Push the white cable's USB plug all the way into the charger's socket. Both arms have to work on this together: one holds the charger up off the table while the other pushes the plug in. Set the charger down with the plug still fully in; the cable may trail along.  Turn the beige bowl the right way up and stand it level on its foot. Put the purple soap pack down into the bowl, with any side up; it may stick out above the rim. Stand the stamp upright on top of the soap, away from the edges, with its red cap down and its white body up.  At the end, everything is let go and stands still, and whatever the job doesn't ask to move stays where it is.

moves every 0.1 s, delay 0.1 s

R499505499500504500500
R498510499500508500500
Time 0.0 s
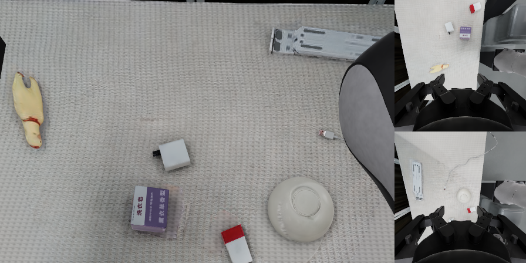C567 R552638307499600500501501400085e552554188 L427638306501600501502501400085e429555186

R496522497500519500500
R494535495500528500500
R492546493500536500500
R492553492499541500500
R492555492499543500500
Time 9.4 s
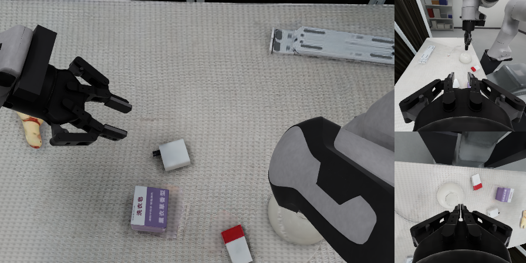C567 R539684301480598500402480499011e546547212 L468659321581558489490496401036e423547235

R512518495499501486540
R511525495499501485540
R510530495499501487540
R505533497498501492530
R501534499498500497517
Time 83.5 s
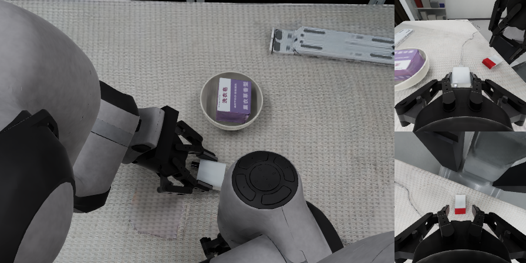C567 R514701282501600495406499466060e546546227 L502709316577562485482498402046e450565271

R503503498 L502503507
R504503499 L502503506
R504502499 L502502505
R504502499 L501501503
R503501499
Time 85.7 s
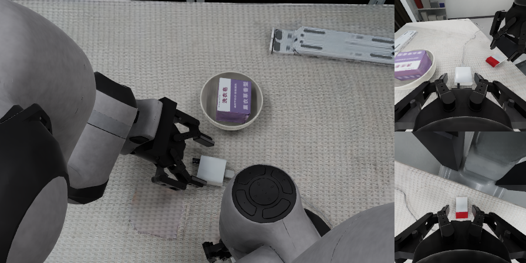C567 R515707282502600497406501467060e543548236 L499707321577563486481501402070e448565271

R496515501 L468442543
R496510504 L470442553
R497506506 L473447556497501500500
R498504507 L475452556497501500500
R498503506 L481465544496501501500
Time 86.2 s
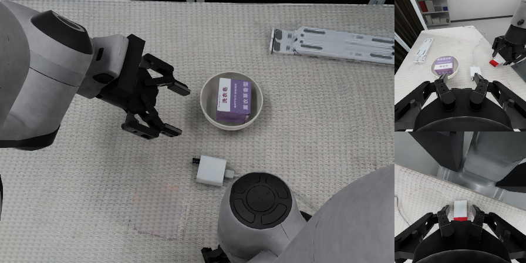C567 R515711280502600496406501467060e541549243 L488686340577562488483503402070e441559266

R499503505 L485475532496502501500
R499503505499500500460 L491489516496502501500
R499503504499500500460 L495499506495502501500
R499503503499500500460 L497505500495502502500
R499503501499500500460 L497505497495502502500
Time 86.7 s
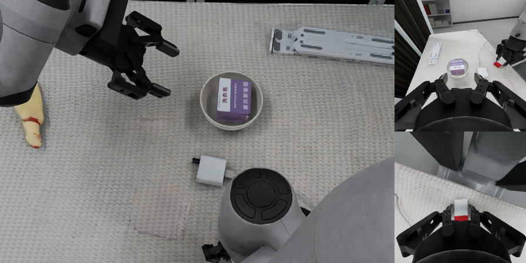C567 R515711282502600496405500468037e541550244 L485677351578561489483503401070e439560267

R499502499499499500467 L497504498496502502500
R499502499499499500467 L497502498496502502500
R499502499499499500467 L498501500497502501500
R499502499
R499502499
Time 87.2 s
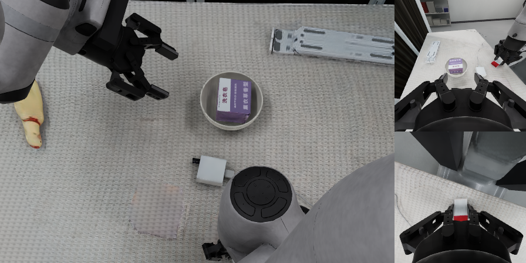C567 R514712282501600496405500468033e541550244 L484678350577562486482500402070e439561268

R499502499
R499502499 L502501498
R499502498 L502500498
R499502498
R499502498
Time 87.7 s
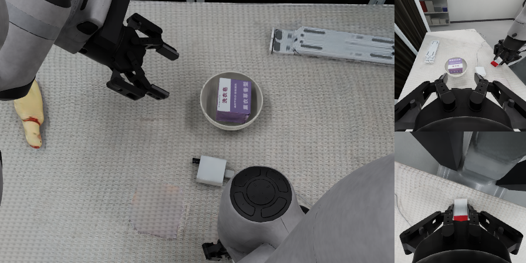C567 R514712282501600496405500468033e541550244 L484678350577562484481499402070e440561269

R499502498
R499502498
R499502498
R499502498
R499502498
R499502498
R499502498
R499502498
R499502498
R499502498
R500497498
R500491498
R500477498
R500464499
R502454504500503503490
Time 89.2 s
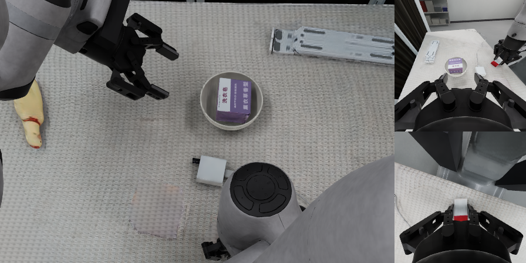C567 R514711282501600494405499469033e541549242 L484678350577562484481499402070e440561269

R504447510502508507490
R507453519502516514490
R509461526501523520490
R510471530498528525490
R509478532495530527490
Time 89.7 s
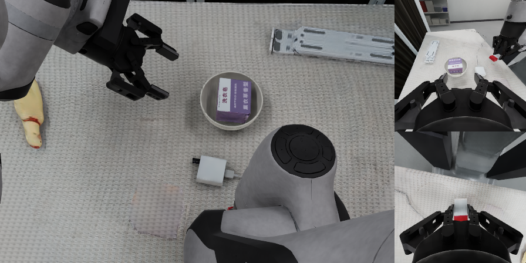C567 R516699290487599494402487488033e547546229 L484678350577562484481499402070e440561269

R504480535492530529490
R500481538490530530490
R497483541487529530490
R498485543485528529490
R500487545483527529490
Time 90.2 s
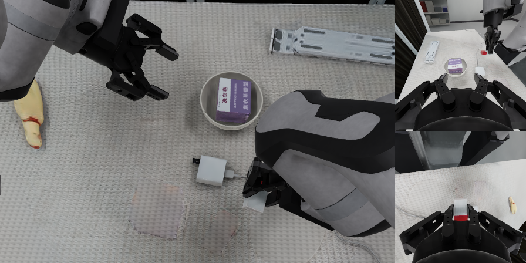C567 R521693303452588496416456531033e553547235 L484678350577562485481499402070e440561269

R501488546481526530490
R500488547479525531490
R499487548477524531490
R498486549475522531490
R497485551473520531490
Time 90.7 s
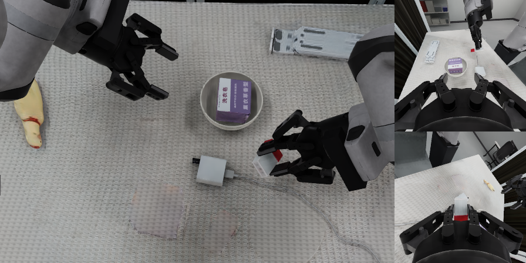C567 R526690318423564497452445569033e553552254 L484678350577562485481499402070e440561269

R497483552472517531490
R497482553471515531490
R498480554471513532490
R498478554470511532490
R498477554470508533490
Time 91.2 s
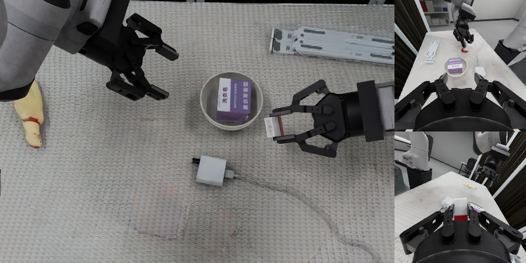C567 R530687333405532498487468594033e557567277 L484678350577562485481499402070e440561269

R497475555470506533490
R487475549476504529490
R478474544481503525490
R463475532490502518490
R452474523496501513490
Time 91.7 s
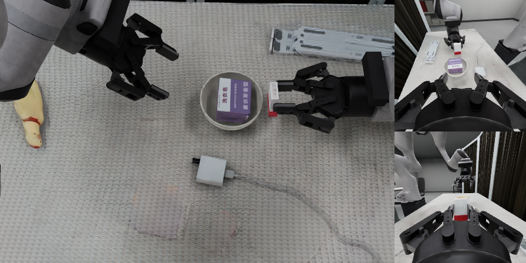C567 R530687346400500500500504600033e564585292 L484678350577562485481499402070e440561269

R453474517500501509490
R458476514502501506490
R469479513503502504490
R476480512503503504490
R483479512503503504490
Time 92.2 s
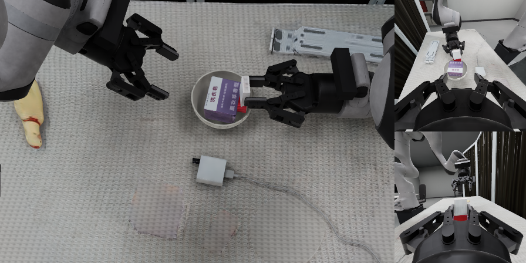C567 R518688349400494499498508600033e561589295 L484678350577562485481499402070e440561269

R487478512503503504490
R488477512503503503490
R489476512503503503490
R489476512503503504490
R488475512503503504490
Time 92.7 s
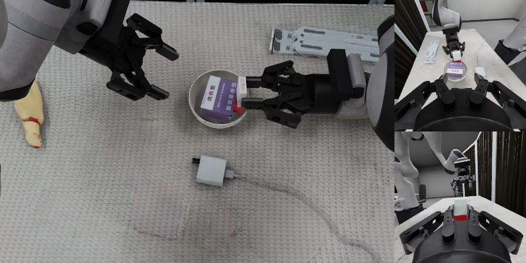C567 R517689349400494499499508600033e561589295 L484678350577562485481499402070e440561269

R490477509503502503490
R493479505503501502490
R497484502
R500490499
R501496497
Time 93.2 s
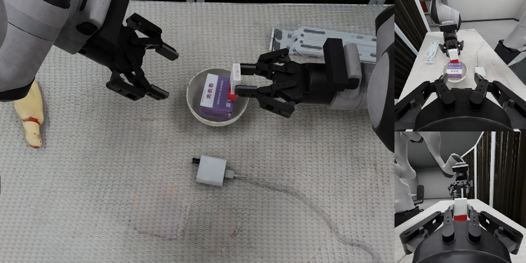C567 R514683352400491500500504600033e560587294 L484678350577562485481499402070e440561269

R501501496
R502503497
R502503498
R502502500
R502501501
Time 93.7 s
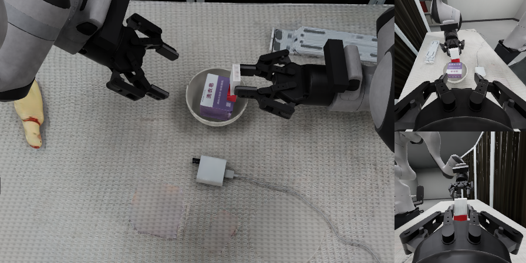C567 R513682351400491501501506600033e560586293 L484678350577562485481499402070e440561269

R502501502
R502501502
R501501501
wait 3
R497501502
R494501503500500499490
R488502505499500498490
R481503507498499497490
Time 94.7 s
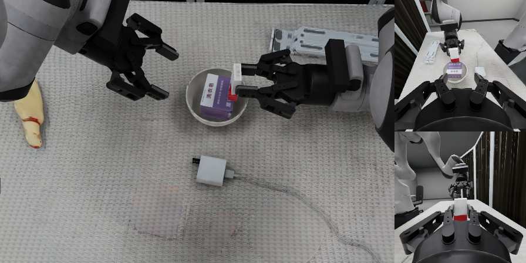C567 R514682352400491502501505600033e560586293 L484678350577562485481499402070e440561269

R477505507498499496490
R476507507497499496490
R482508506497499496490
R488509504497499497490
R494509504497500498490
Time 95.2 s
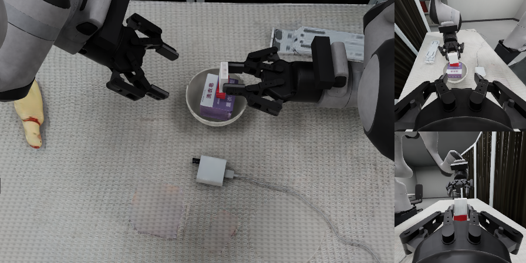C567 R508684353400493501501505600033e557586294 L484678350577562485481499402070e440561269

R496509504497500498490
R496510503497500499490
R496510503497500499490
R496510503497500499490
R496511503497500499490
R496510503497500499490
R496510503
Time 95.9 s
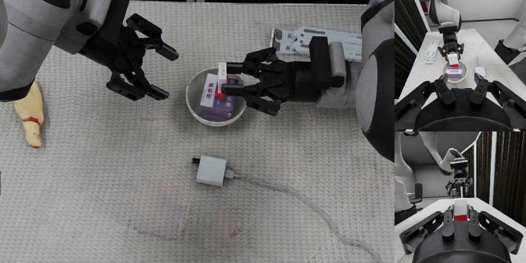C567 R508685353400494502501505600033e557586294 L484678350577562485481499402070e440561269

R496509503
R496509503
R496508503
R497506502
R499503502
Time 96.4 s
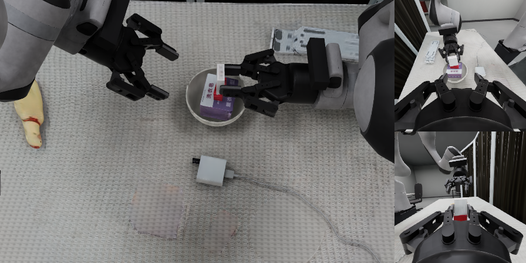C567 R507687354400495502501507600033e557587294 L484678350577562485481499402070e440561269

hold
hold
hold
hold
hold
R501500499500500500531
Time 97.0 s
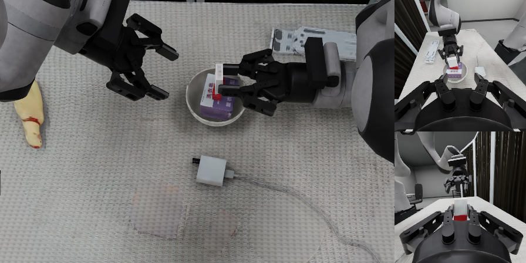C567 R506687354400495502501508600033e557588295 L484678350577562485481499402070e440561269

R501500499500500500531
R501500499500500500531
R501500499500500500522
R501500499500500500509
hold
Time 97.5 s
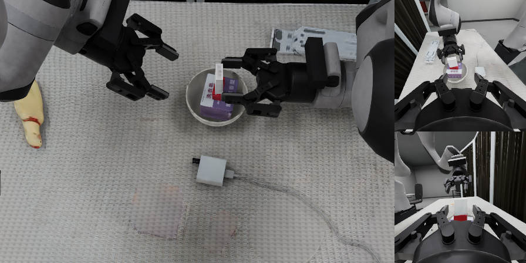C567 R507687354400495502501508600064e557588295 L484678350577562485481499402070e440561269

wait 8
R503499499
R506500499
R514500499
R521500499
R530497498
R536492498
R540481498
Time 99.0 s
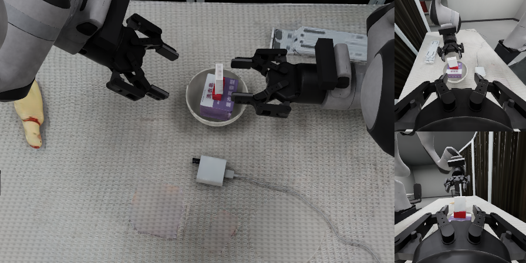C567 R512688354400495503503508600064e560588294 L484678350577562485481499402070e440561269

R542472499
R541465499
R538459499
R529462498
R521467497
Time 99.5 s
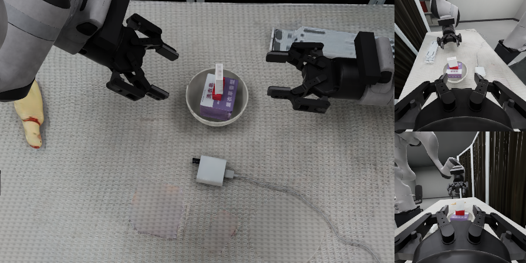C567 R528680355400494504503508600064e566586293 L484678350577562485481499402070e440561269

R510477496e496488493
R503485495e494492496
R499491495
R496493495
R496493495
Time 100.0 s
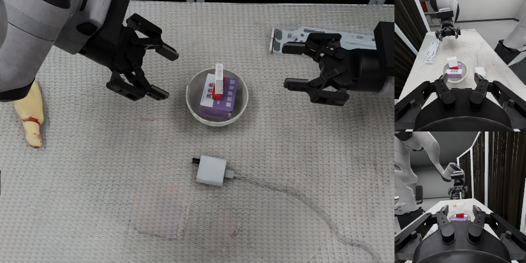C567 R533675355400494504503507600064e567583290 L484678350577562485481499402070e440561269

R497493496
R498494496
R499495497
R500496498
R500497499
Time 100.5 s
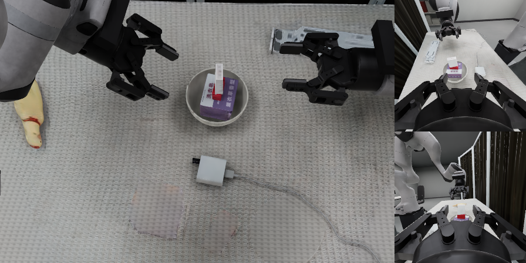C567 R532674354400495501501508600064e565583290 L484678350577562485481499402070e440561269

R500498499
hold
hold
hold
hold
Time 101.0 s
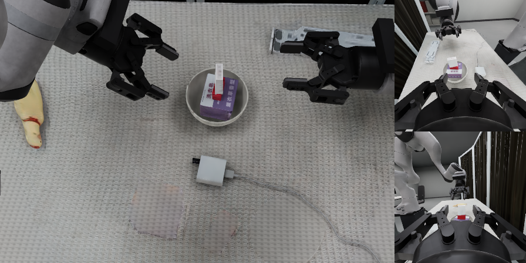C567 R532673354400495501501508600064e565582290 L484678350577562485481500402070e440561269

hold
hold
hold
hold
hold
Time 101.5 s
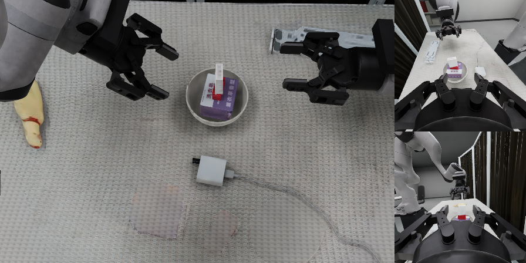C567 R532673354400495501501508600064e565582290 L484678350577562485481500402070e440561269

hold
hold
hold
hold
hold
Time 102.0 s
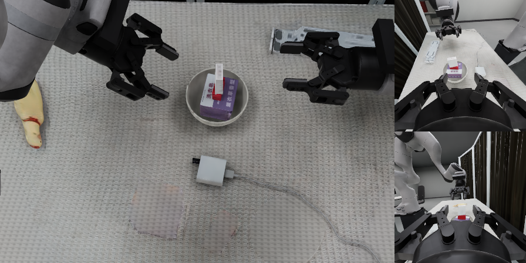C567 R532673354400495501501508600064e565582290 L484678350577562485481499402070e440561269

hold
hold
hold
hold
hold
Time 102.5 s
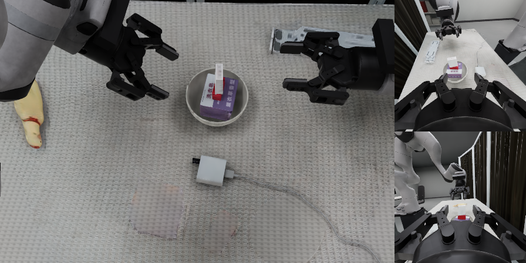C567 R532673354400495501501508600064e565582290 L484678350577562485481499402070e440561269

done
